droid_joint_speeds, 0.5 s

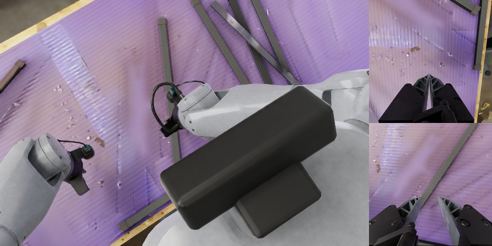R joints -83 -71 28 -67 67 23 -35, 269 -60 68, 27 10 -96, 13 -99 -6, 33. L joints 62 -51 -9 -65 3 22 -35, 283 223 84, 1 -9 -100, -100 -3 0, 0. Camera 59 53 1147, 17 -11 -98, -54 -84 0

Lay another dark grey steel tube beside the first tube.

[0.04, -0.35, 0.44, 0.35, 0.28, -0.41, -0.27, 0.60, 0.00, 0.00, 0.00, 0.00, 0.00, 0.00, 0.00, 1.00]
